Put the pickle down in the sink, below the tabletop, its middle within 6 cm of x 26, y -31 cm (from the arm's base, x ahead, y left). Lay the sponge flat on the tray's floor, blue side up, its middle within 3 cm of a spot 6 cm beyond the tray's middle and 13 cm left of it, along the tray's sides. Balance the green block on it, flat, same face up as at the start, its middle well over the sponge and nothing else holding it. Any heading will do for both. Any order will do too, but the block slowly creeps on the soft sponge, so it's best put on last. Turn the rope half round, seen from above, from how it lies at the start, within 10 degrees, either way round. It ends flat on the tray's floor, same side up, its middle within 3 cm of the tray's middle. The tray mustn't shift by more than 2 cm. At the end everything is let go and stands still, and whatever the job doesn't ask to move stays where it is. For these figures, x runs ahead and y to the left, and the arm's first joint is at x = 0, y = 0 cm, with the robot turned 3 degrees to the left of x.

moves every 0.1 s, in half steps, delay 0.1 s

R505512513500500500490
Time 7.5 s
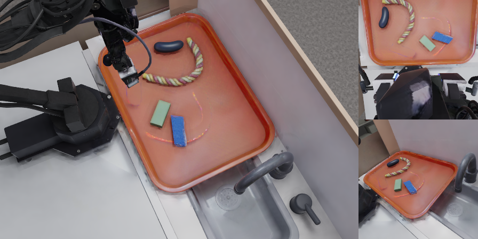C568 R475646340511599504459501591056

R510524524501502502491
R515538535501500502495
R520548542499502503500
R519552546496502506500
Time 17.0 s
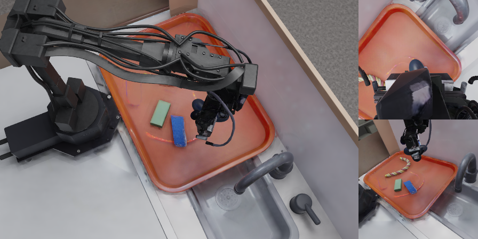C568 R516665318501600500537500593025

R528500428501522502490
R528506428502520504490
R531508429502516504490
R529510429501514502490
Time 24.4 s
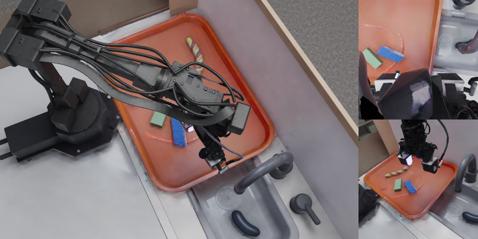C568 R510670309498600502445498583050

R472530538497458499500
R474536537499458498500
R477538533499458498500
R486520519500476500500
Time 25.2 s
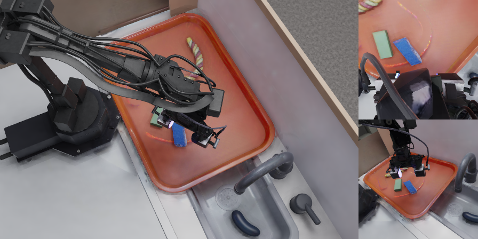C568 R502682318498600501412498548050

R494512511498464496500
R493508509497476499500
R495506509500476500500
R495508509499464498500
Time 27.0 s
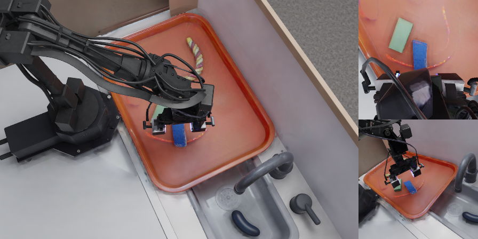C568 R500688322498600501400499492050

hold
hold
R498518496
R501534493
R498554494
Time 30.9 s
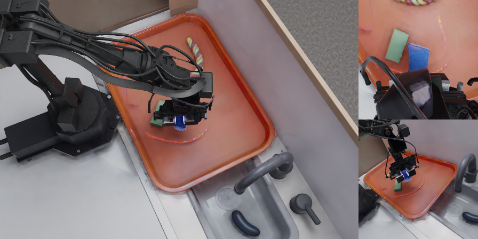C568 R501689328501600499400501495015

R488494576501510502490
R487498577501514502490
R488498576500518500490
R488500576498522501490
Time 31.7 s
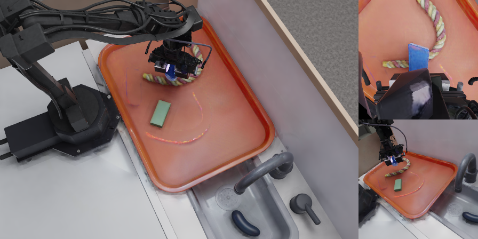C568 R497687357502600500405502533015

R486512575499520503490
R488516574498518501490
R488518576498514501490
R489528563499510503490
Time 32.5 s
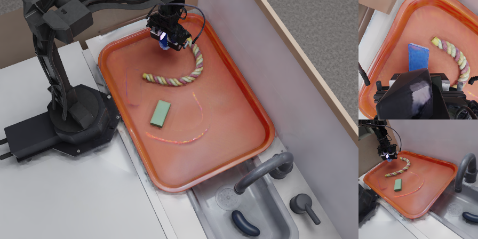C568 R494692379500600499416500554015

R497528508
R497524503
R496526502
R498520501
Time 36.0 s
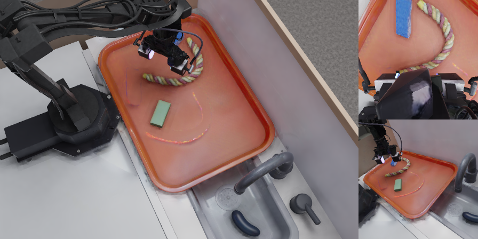C568 R491686359500600500412500548050

R494496424500494500500
R496498432499494498500
R495500441499494498500
R496498465
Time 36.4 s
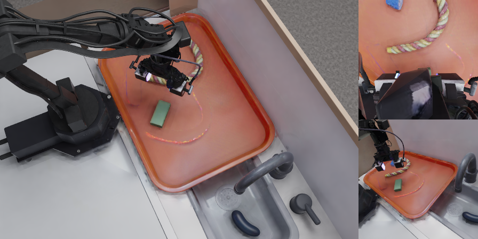C568 R490686346500600500409500541050

R497496471500498500500
R498498468500492500500
R498498475
R496498480499498498500
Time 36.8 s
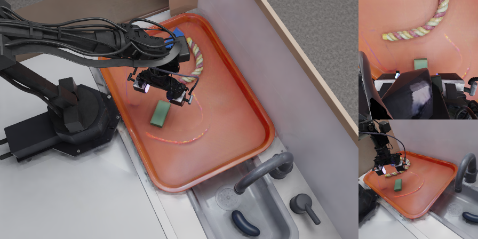C568 R490686341500600501407500538050

R496498480499494498500
R498498484
R498498484498498501500
R499498483500494500500
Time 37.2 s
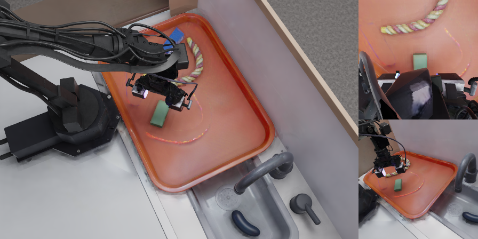C568 R489687338500600500407500536050

R499498487
R499498487
R498498486499498498500
R497498482
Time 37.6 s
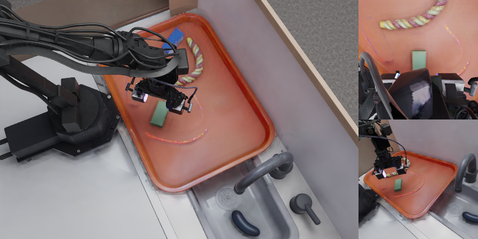C568 R489687336500600500406499533050

R497498482
R499496487
R500496494
R500496496
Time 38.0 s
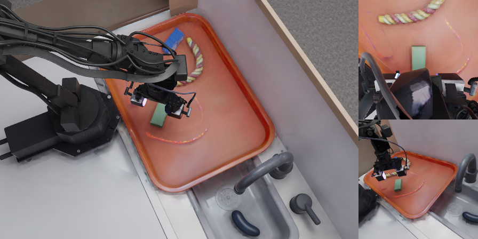C568 R489687334499600501406499533050

R500496496
R500496496
R498496496
hold
hold
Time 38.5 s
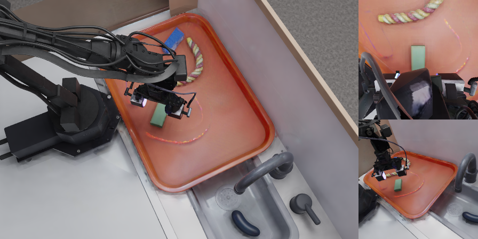C568 R489687334500600500406500533050

hold
hold
R497518499500498500500
R497536497
R495556498
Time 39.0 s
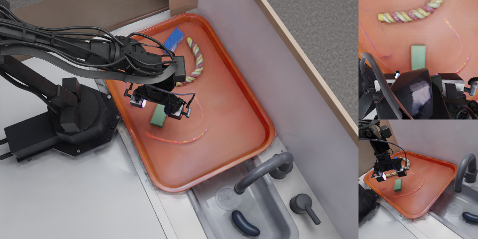C568 R489688333502600500405501532051

R495568498
R493564499499500507500
R494552500499500507500
R494536500
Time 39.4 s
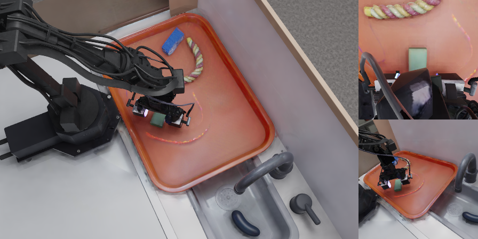C568 R489699333502600500405502532051

R494526500
R498516501501500502460
R498508501501500502460
R501506502500500500463
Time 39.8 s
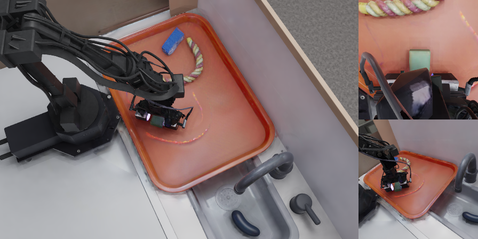C568 R488703333500600500405500531032

R503506501500500500472
R503506501500500500472
R503506501500500500472
R507494501
R512482504
R506458504
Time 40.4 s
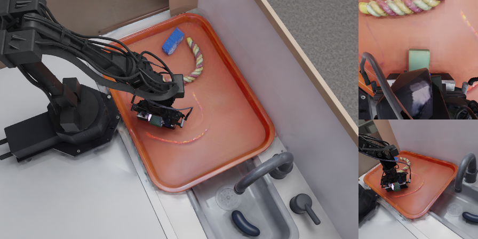C568 R488703333499600500405499531028

R506438504
R508440503
R508450503
R505472502
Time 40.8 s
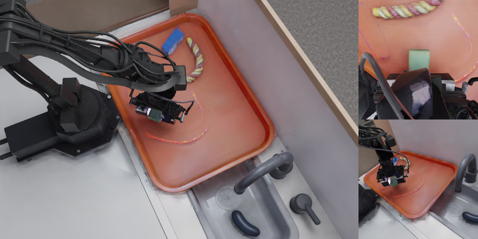C568 R488693333498600500405498532028

R505488502
R502496504
R502498504
R503496503
R502498504
hold
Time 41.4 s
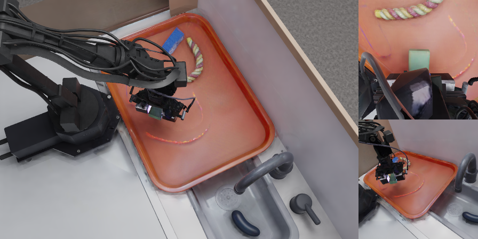C568 R489691333499600500405499532028

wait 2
R501496519
R503494538500502500490
R505492559500502500490
R506490571500502500490
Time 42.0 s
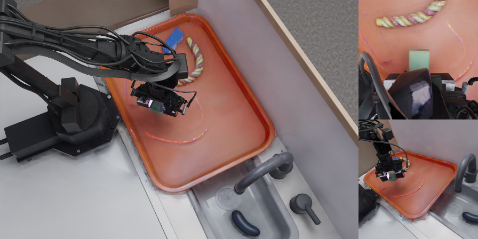C568 R489690337500600499406500535028

R506492578500502500490
R503496579501502502490
R502500577499506503490
R502500577499510503490
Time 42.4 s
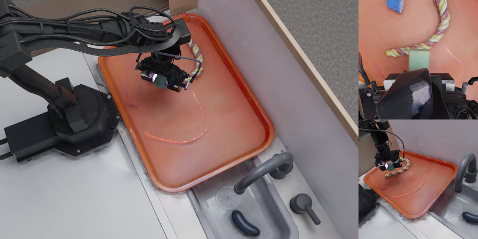C568 R491687351502600500409502541028

R502504577499508503490
R500508578499510503490
R500512578499508503490
R500512578502506504490
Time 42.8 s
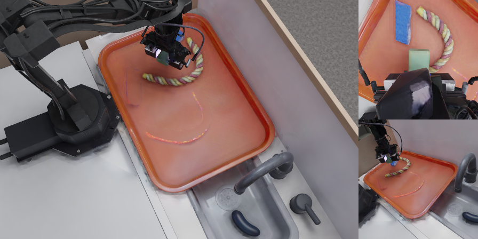C568 R493687366502600500414502550028

R501518571501506502490
R501524560499506503490
R498518536
R497522525
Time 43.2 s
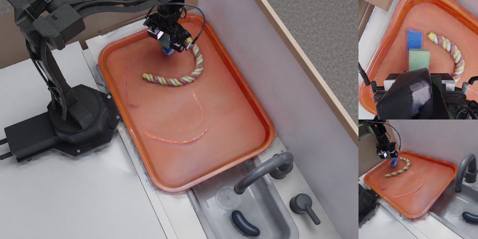C568 R493689377500600499416501554028

R499528524500502500490
R499524518
R498522510
R500524506
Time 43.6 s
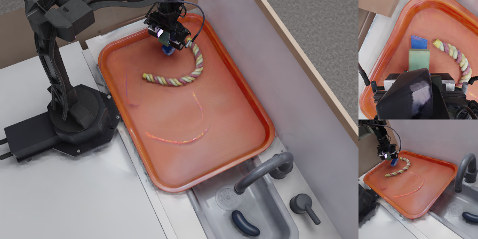C568 R493693381500600499416501555028

R499520503
R497520499
R498520501
R498516501
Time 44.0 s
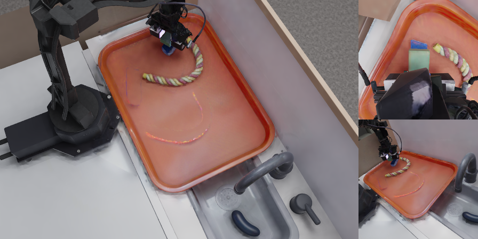C568 R494695382501600500416501555028

R498516501
R496520502
R496522500
R496524500
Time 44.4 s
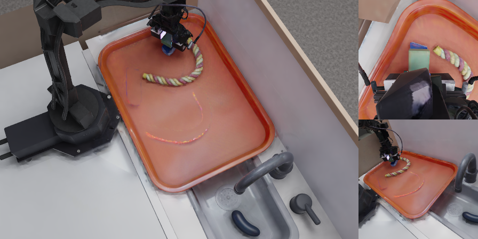C568 R495697382501600500416501555028

R497518497499502503514
R497512499501502502512
R496510500500500500510
R496508500
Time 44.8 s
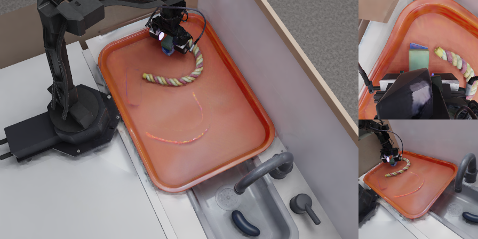C568 R495698382501600501416501555038

R497508497
R497508499
R497506499
hold
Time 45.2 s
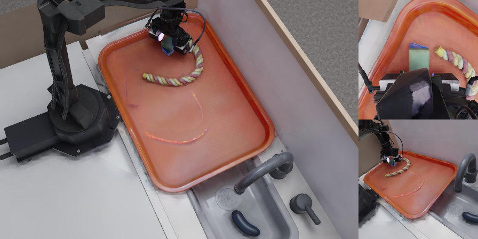C568 R494699382501600500416501555039

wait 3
R501484502
R505466507
R510440498500502500500
R512420488
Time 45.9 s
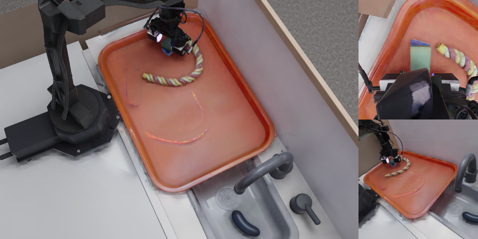C568 R493698381499600498416500555039

R522432469505506496500
R528456452505512496500
R531476439502518499500
R528486438500520500500
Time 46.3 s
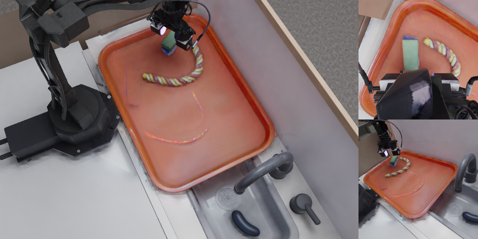C568 R497687377501600500419501559039

R522494443500524500500
R518496449500528500500
R515496459500534500500
R513496464502536499500
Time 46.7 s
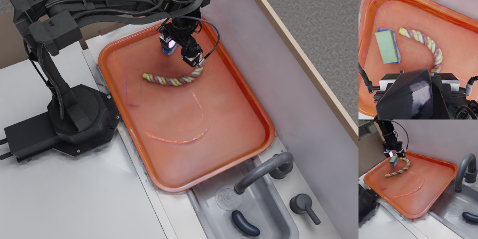C568 R501687367500600499430500571039

R509496470501532497500
R509496475499532498500
R509496481501526497500
R508494484502522499500
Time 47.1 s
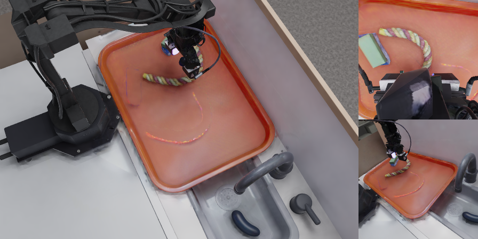C568 R502687362499600499447501585039

R506496484502518499500
R506496484501516497500
R506496484501512497500
R506496484501508497500
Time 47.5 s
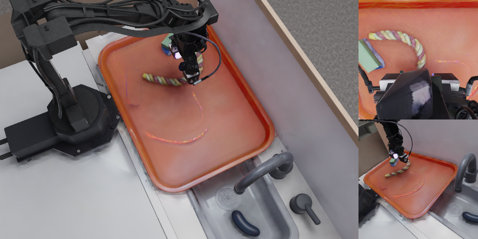C568 R503687359499600499457501590039

R504496490
R504494494
R503494497
R503494497
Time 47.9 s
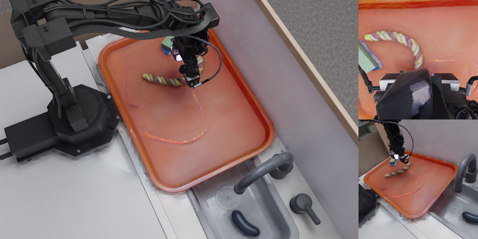C568 R504688358499600499459501591039

R503494497
R503494497
R503496497
hold
hold
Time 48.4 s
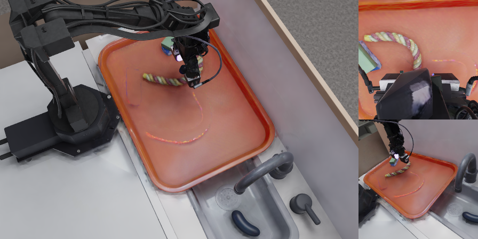C568 R504687358500600499460501592039

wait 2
R500518500
R497536499
R496556500
R495570498
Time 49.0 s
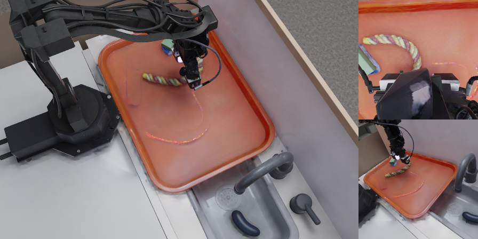C568 R505690358503600501461501592039

R492564497497500508500
R492552497499498507500
R497538499
R496528500
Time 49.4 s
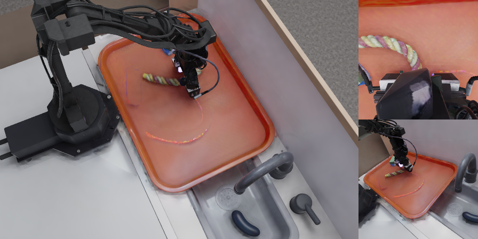C568 R505701358502600500461501592039

R496516500499500503460
R496510500499500503460
R496506502499500503476
R498504501499500503491
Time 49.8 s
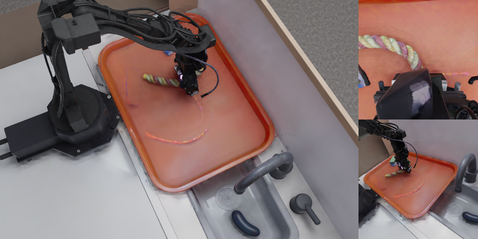C568 R505703358502600500461500592009

R496506502499500503491
R496506500499500503491
R502492504
R504480505
R506456504
R503434503
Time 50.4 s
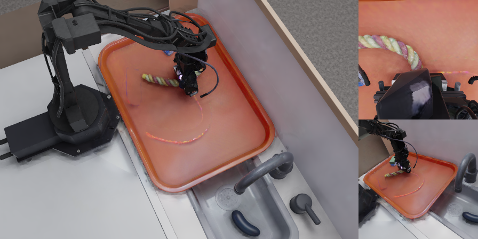C568 R504702357499600499461501592009

R506434504
R509442505
R505466502
R503484501
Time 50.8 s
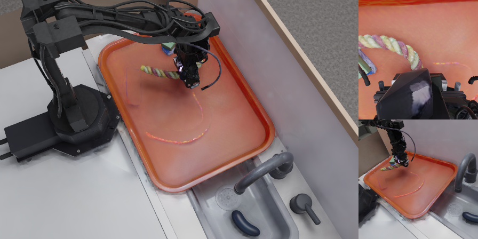C568 R504692357498600499461500592009

R503490501
R503492501
R500492500
R501492502
R501494502
hold
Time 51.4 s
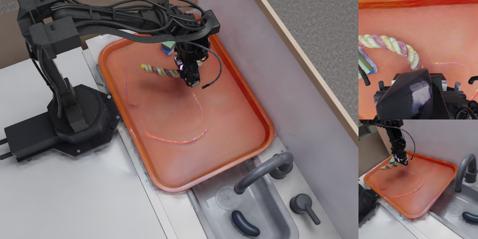C568 R504691357499600499461500592009

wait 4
R500500500500472500491
R500500500500442500491
R500500500500422500491
R500500500500410500491
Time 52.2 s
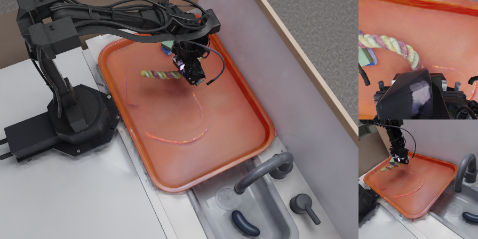C568 R505691357500600500437500578009

R500500500500406500491
R502502499500406500491
R501502497498408501491
R500502500498406501491
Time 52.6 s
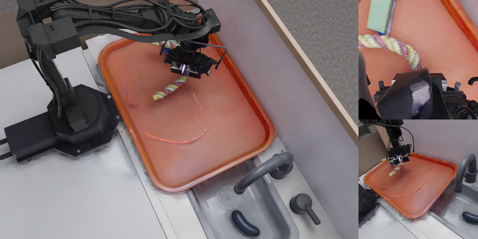C568 R505690357500600500402500519009

R500502500498406501491
R498504501498406501491
R498504501500406500491
R498504501498406501491
